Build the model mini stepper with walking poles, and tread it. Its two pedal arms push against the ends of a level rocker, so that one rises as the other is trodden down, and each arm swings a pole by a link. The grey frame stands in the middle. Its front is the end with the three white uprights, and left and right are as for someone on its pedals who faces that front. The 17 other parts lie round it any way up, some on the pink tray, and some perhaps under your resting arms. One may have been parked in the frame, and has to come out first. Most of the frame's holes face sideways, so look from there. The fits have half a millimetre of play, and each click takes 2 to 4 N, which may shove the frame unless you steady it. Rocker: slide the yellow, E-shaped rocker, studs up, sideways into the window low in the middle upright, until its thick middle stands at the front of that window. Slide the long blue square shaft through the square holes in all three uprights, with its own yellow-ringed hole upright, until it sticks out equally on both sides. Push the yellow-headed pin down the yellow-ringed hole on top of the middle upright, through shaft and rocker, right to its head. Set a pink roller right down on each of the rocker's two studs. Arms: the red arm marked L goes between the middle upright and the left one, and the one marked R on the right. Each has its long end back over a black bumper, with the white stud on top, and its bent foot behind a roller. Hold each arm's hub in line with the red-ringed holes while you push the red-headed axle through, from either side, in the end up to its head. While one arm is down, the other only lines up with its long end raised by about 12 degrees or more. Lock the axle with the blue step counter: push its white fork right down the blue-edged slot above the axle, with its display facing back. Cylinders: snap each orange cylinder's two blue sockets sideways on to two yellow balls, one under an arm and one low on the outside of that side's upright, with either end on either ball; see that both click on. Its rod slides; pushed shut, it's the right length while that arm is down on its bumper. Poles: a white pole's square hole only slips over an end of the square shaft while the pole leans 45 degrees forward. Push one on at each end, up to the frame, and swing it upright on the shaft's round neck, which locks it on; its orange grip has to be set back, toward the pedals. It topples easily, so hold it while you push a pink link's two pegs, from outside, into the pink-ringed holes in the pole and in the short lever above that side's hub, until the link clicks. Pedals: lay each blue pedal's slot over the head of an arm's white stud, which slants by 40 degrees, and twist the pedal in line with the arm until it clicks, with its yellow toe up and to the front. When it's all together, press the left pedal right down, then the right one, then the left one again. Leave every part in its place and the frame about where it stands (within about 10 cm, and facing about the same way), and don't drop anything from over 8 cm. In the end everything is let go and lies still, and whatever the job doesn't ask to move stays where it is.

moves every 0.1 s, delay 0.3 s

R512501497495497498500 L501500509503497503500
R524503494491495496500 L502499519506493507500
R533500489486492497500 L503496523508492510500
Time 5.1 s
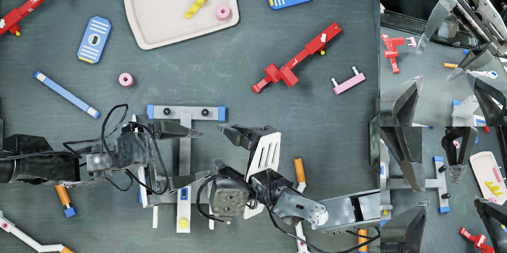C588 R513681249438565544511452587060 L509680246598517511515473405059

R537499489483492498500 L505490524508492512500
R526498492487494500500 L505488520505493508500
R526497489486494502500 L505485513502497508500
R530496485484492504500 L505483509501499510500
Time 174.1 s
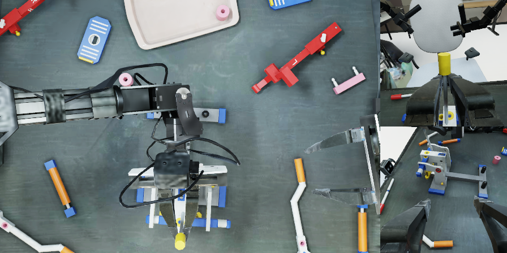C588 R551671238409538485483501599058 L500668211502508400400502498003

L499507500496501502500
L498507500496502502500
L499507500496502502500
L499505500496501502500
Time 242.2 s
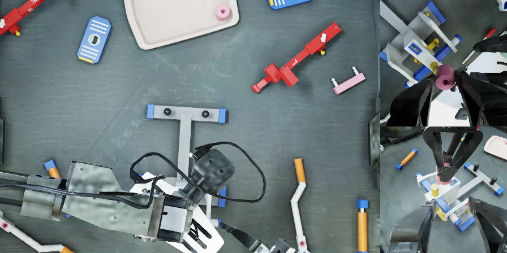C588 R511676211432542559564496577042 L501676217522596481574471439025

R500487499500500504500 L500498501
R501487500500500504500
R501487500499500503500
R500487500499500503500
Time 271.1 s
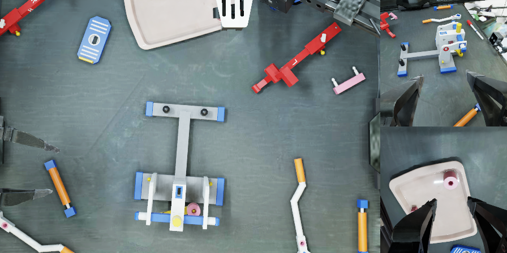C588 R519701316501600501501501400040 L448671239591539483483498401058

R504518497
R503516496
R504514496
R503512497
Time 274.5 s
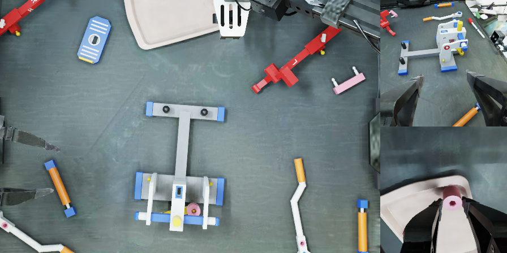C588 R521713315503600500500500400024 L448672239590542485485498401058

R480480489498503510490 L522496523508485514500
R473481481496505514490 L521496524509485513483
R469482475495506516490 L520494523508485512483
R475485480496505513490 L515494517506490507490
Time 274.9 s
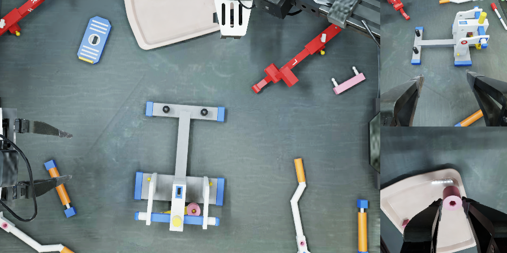C588 R519707313499600498498498400024 L454672246581558502500503400058

R475483480495506513490 L514494517506489506500
R472481477494508515490 L516492520507487506500
R476481481495506513490 L513493518506489506500
R474479479494507514490 L514492519507488505500
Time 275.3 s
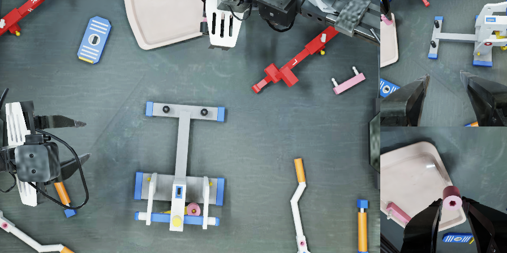C588 R511704306484598492492491401024 L460672252571568519514513402042

R472476477493509515490 L516492522508485505500
R478480482495507513490 L513492518507488504500
R477476481494508514490 L514491519507487504500
R475473480492511515490 L517490522509484504500
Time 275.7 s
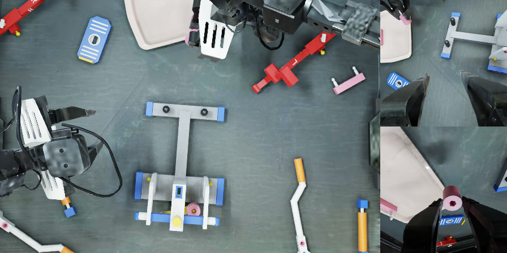C588 R503699299469594487485482403024 L465672257560572533526522406042

R473468478490513517490 L519490526511482504500
R474469478490514517490 L519489526511482503500
R482476485493509512490 L512489518508488501500
R485477489493509510490 L509489516507490500500
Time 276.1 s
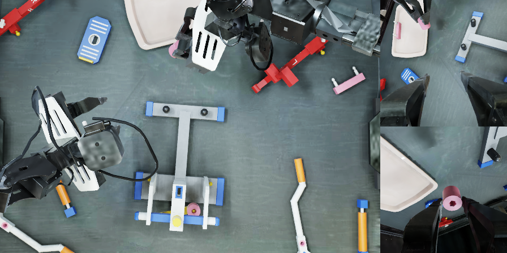C588 R497694293456588484479472406024 L470672262550573547536531412042

R487478491493510510490 L508489514506490499500
R486477491493510510490 L508489514506490499500
R488479490493508509490 L506489512506491498500
R489481492494507508490 L504489511505493498500
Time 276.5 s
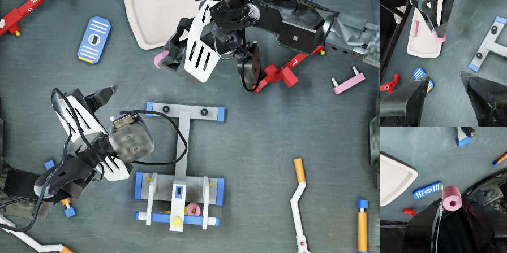C588 R491686286440578482471458414024 L475672268536569562548543424042

R492484495495507507490 L503489509504495498500
R493485496496506506490 L503489508503495498500
R494488495496504504490 L502490507502496498500
R494488496497504504490 L501489506502497497500
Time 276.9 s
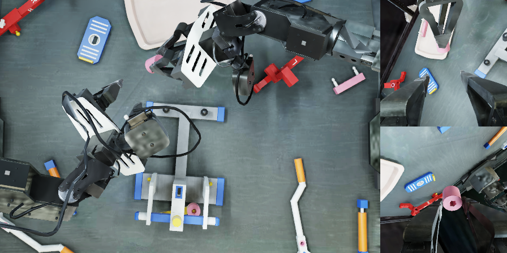C588 R488681283432571483467450420024 L478672271530566569553549431042

R494486497496505505490 L499489505501498497500
R494486497496505506490 L499489505501498497500
R495489498497504504490 L499489505501498497500
R496491499499502503490 L499489504501499497500
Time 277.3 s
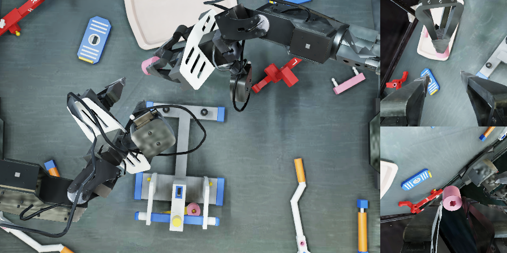C588 R486679282429568484465445424024 L478672271528565571555550433042

R497493499 L499491504
R497493499 L499492503
R497494499 L500495502
R497494499 L500498500
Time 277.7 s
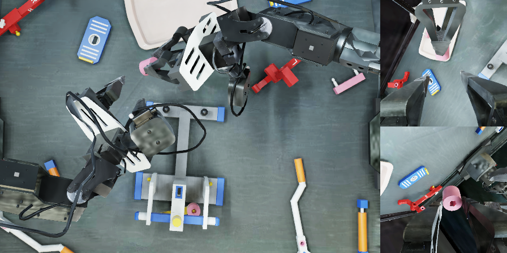C588 R486677282426566484464442427024 L478671272528564572555550434042

R497495499
R498495500
R498497500
R498497500
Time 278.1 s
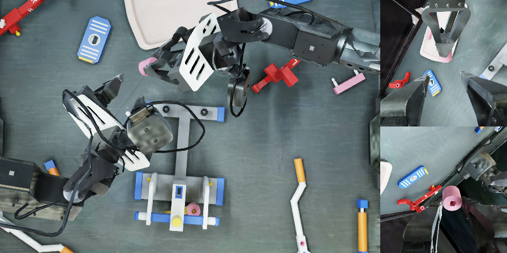C588 R485677282426565484464442427024 L478669272528564572557549434042

R499498501
R499498501
hold
hold
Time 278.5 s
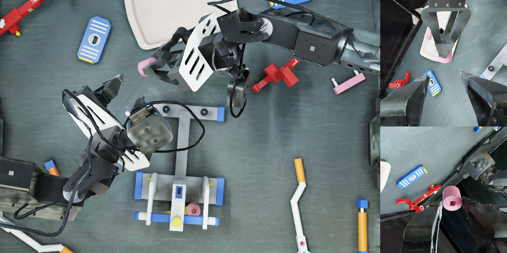C588 R485676281425565484464441427024 L478669273528563572557549434042

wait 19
L503507508
L506512513
L505512514
L503514514
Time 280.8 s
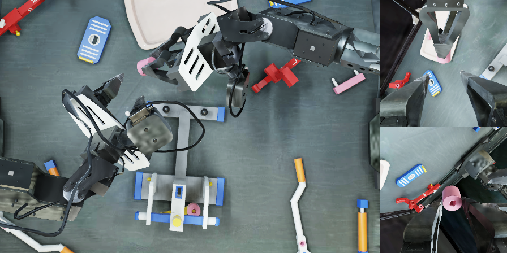C588 R485675281425564485465441427024 L478669273529563572557549434042

L503514512
L502514511
L501512511
L501512509
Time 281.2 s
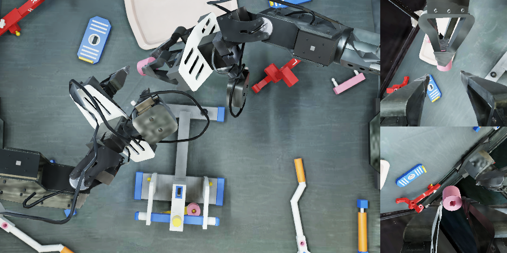C588 R485675281425564485465441427024 L481671276530563572557548434042

L501511508
L501510507
L500511508
L499511509
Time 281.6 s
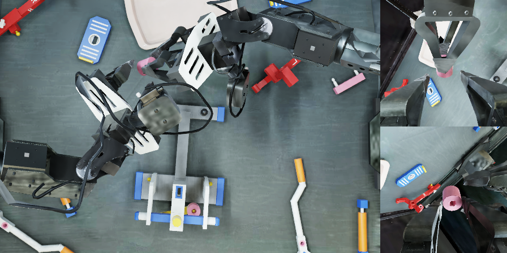C588 R485675281425564485465441427024 L482674279530563572557548434042

L499509507
L498507504
L498506503
L498505502
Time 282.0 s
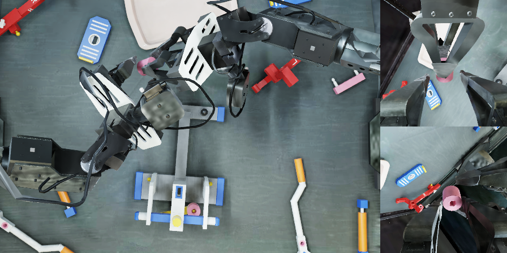C588 R485675281425564485465441427024 L483675281530563572557548434042

L498506502
L499504502
L499503501500499501471
L499501502501499501471
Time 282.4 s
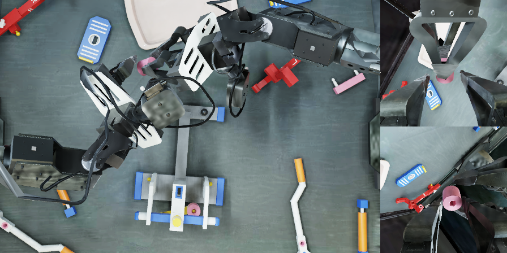C588 R485675281425564485465441427024 L483676281529563572557549434042

L499500500500499500483
L499500500500500500489
L500500500500500500489
L500500500500500500489
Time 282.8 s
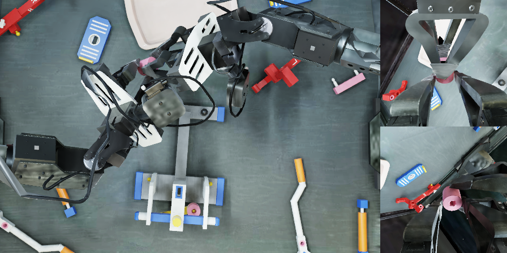C588 R485676282425564485465442427024 L482677282529563572557549434025

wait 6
R500499500500500500514
R500500499500500500513
R500499500500500500510
hold
hold
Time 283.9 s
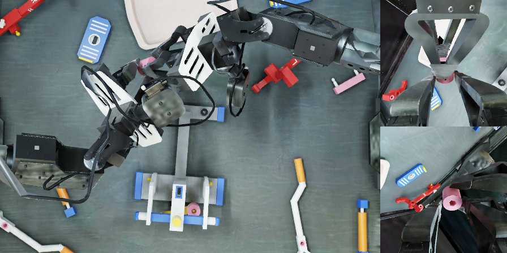C588 R485675282425564485465442427031 L482677282528563572557549434025

hold
R511491502
R522481504
R528478505
R527480506501500500500
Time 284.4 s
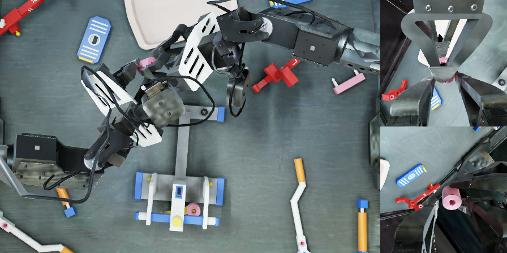C588 R485675281425564484465442427036 L482677282528563572557550434025

R520489500504497500500
R514495496507495500500
R512499492512491500500
R512500488515489501500
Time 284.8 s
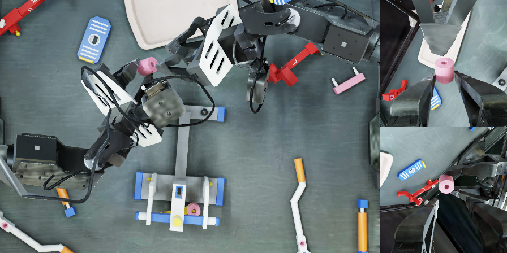C588 R492668282425564484466442426036 L482677282528563572557550434025

R511500485516488502500 L499496486502500497490
R511501484516487501500 L496492472503500495490
R508502488512491501500 L498492469504501495490
R507503490510492500500 L497489464504503493490
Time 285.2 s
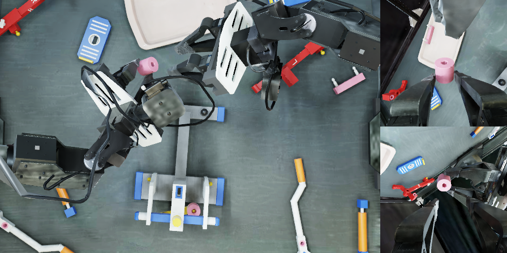C588 R496666280425565486475453415036 L482677282528563572557549435025

R507502491510492500500 L494487464505502491490
R508502491510492500500 L492485459505503490490
R506504493507495500500 L495488469504503494490
R506504493508494500500 L493488471504503493490
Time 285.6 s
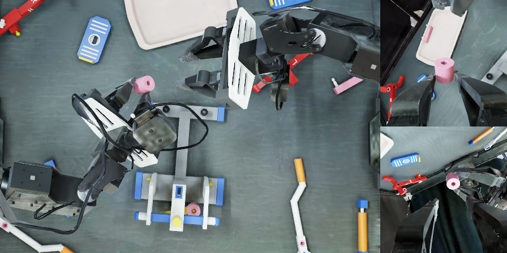C588 R498665277425565487486466407036 L481675272531558575562548437025

R507504492510492500500 L491486469504502489490
R508503491512491501500 L488483461504504487490
R506504493508494500500 L492487470503504492490
R507505492509493500500 L491487472503504491490
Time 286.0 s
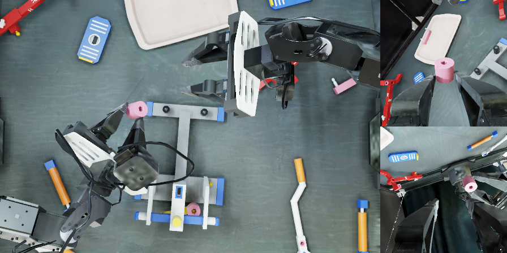C588 R500665274425565488494475403036 L478672262538551577565545439025

R508504491511491500500 L490486470503503488490
R508503490512490501500 L489486465503505486490
R509504489513490501500 L492492461503506486490
R510504489514489501500 L496497459502506485490
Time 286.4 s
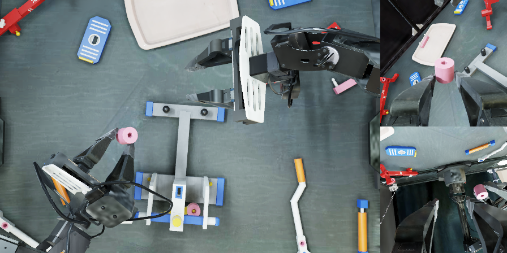C588 R502664272425565489501484401036 L475668252545544578568539439025

R509504490513490500500 L498501462502506487490
R509505491512491500500 L503509463502506490490
R509505490512490500500 L507515463502506491490
R509505490513490501500 L510519461501506491490
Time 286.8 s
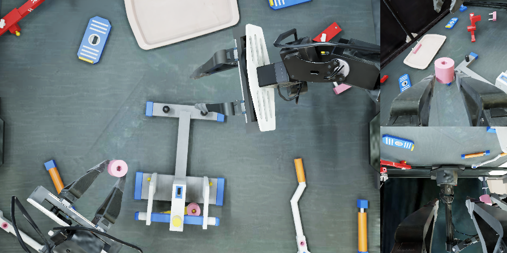C588 R504664269424565490513499401036 L473665240555533577572527436025

R507506494509493500500 L507511472500505493490
R507506494509493500500 L506513472500505493490
R508506494511492500500 L507517469499505492490
R509506491513490500500 L508522463499507492490
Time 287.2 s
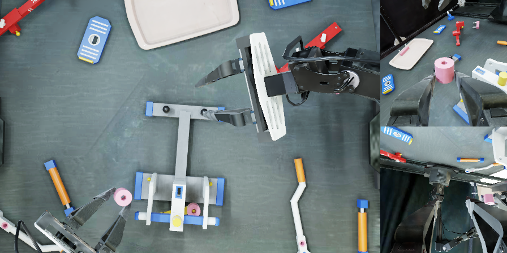C588 R507663266424564491524514404036 L475671227564524573571519432025

R507507492509493500500 L504514472500506495490
R507507494509493500500 L503516473500506495490
R508507494512491500500 L503520470499506493490
R509506492513490500500 L503523466498507492490
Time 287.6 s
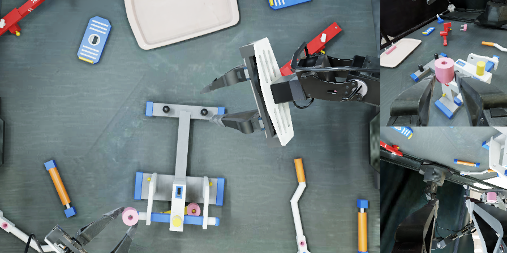C588 R509663264424564491532526409036 L477678219569519569569512428025

R510506491515489500500 L503526467498508493490
R511507490516488501500 L503528469498508493490
R509507492513490500500 L504522476499506494490
R510508492514490500500 L508523482499506495490
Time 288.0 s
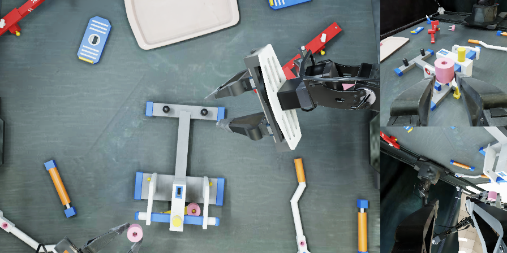C588 R511663262423563492539538416036 L478686210575514565565505424025

R511508491517487501500 L513525488498506495490
R513508489520485501500 L517524498499504497490
R514508490520486501500 L519518506
R514509490520486501522 L518511514
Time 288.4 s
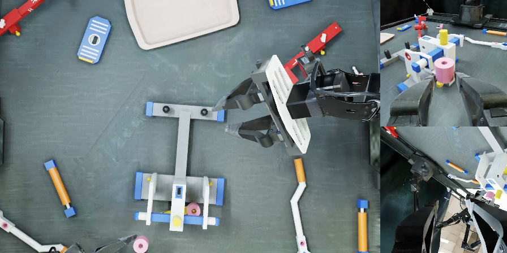C588 R514663259422562493548552429036 L481696203580510559559499419025

R514509490520485502522 L516507517
R513509490520485502513 L508503511
R513510491520486501500 L503501506
R513509491520486501500
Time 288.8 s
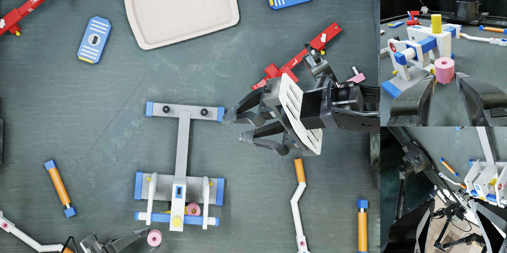C588 R519662255421561494555568452051 L486703206582509557557498418025

R513510491521485501500
R513511492521486502500 L498500500
R513510492521486502500 L498500501
R513510492520486501500
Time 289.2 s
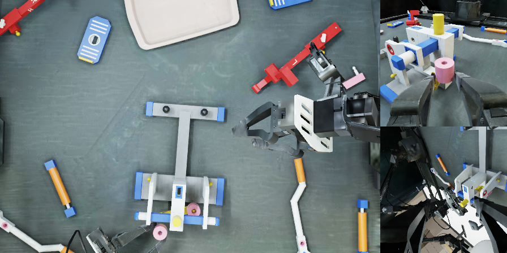C588 R523663252419558494558578478058 L488703208582509557557497418025

R513511493520486501500
R513511493521485502500
R512511493521486502500
R512512493520487502500
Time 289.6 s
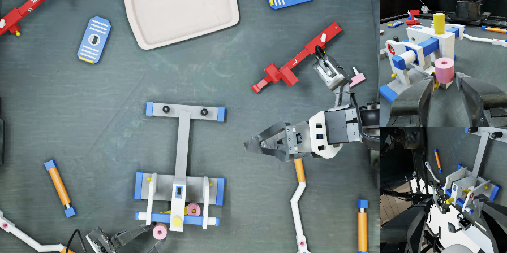C588 R527663249417556495556583506058 L488703208582509557557497418025

R512512493521486502500
R512511493521486502500
R512511494521487502500
R508511496514491500500
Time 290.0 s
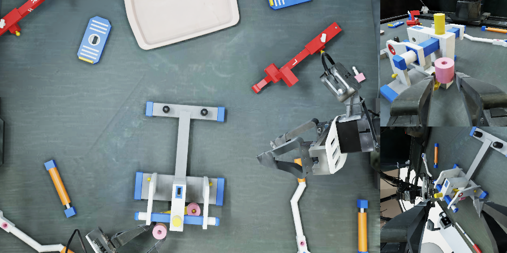C588 R531664247415553494549582530058 L488703208582509557557498418025

R507511497514491500500
R507511498514491501500
R508511496514491501500
R508511496513492501500
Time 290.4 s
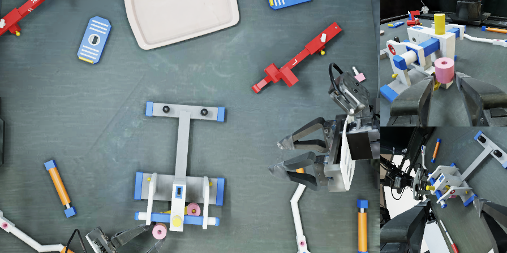C588 R535664245414550493539574555058 L488703208582509557557498418025

R508512496514492501500
R507511497514492501500
R504510498511494500500
R503510499506496499500
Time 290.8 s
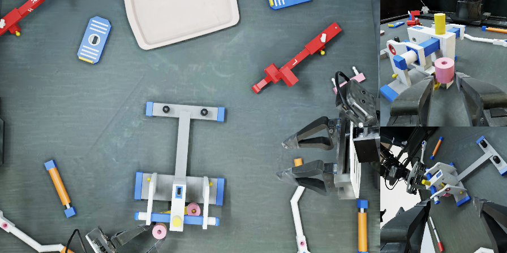C588 R538665244413548492530566569058 L488703208582509557557498418025

R501509500504498498500
R500509501502499498500
R500509501502499498500
R500509501502499498500
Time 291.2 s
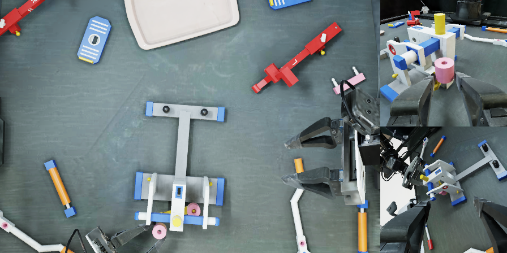C588 R539666243412546491524560576058 L488703208582509557557498418025

R500508501
R500506502
R500504501
hold
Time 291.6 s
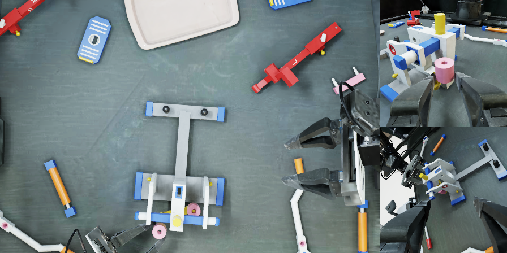C588 R539667242412547491524559577058 L488703208582509557557498418025

hold
hold
hold
R504501499507496501500
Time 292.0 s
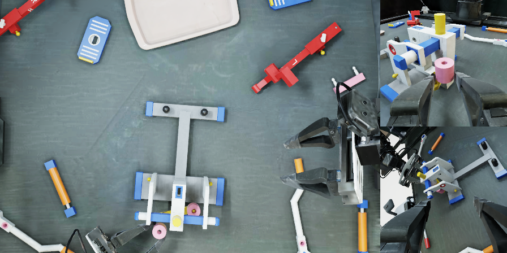C588 R539668242413548491524558577058 L488703208582509557557498418025

R508502496514492503500
R511502495518489505500
R511502492519487506500
R511502492520487506500
R511502492519487506500
R510501493518488506500
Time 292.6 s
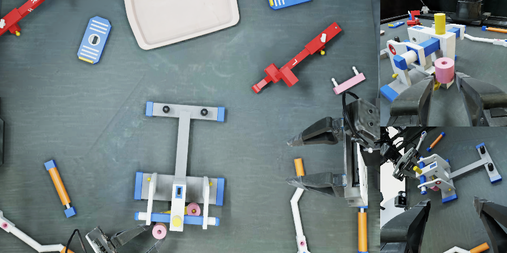C588 R542669242412547491515546588058 L488703208582509557557498418025

R509501494516489505500
R507501495512491504500
R507501495511492504500
R507501494511492505500
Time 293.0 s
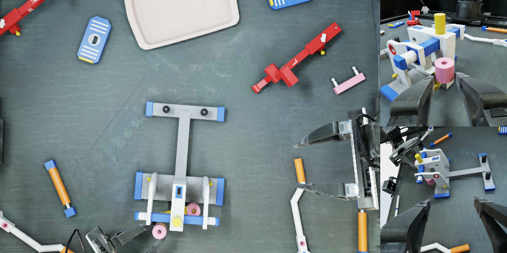C588 R545670240410543489500524597058 L488703208582509557557498418025

R505500495508494504500
R504500495507494503500
R504500496507495503500
R503500497504496502500
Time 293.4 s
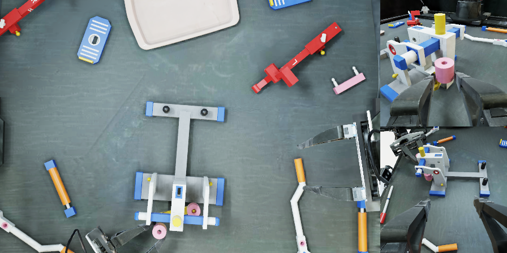C588 R547671239409540487490509599058 L488703208582509557557498418025

R502498497502498502500
R501499497
R500499498
R501499497
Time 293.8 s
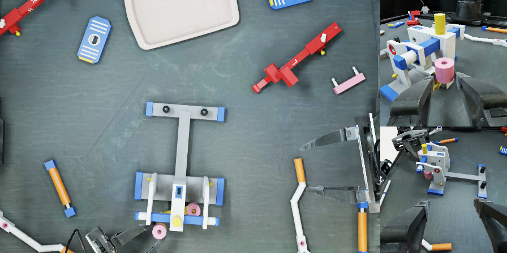C588 R549672239409539486485501599058 L488703208582509557557498418025

R501499497
R500499498
hold
hold
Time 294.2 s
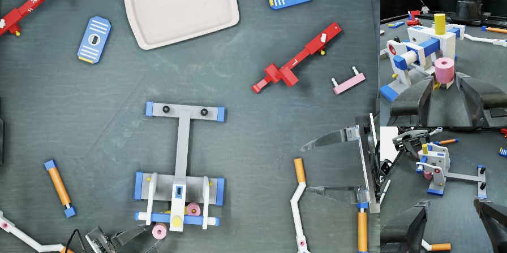C588 R549672239409538486485500599058 L488703208582509557557498418025

hold
hold
hold
L500499504
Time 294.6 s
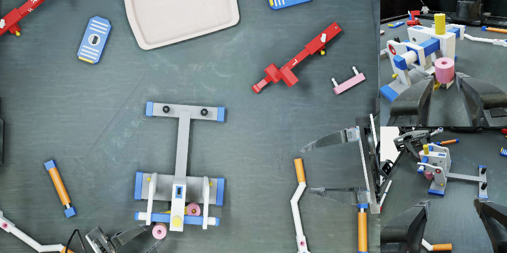C588 R549671238409538486485500599058 L488703208582509557557498418025

L500499507
L500500508
L501501509501500501490
L501500511
L501500512
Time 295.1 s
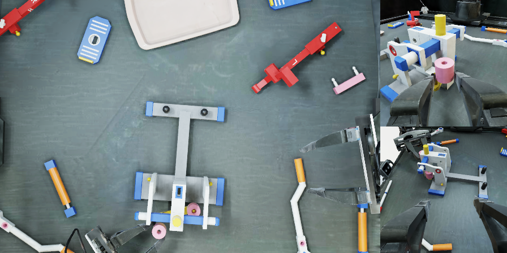C588 R549671238409538486485500599058 L488703208582509556556498418025

L502502512
L503502512
L502501510
L501502508
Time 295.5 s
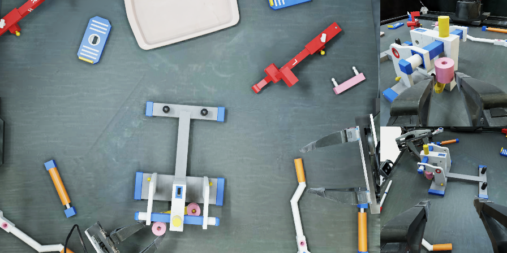C588 R549671238409538486485500599058 L488703210583509555556499417025

L501501506
L501502506
L501501506
L501501506
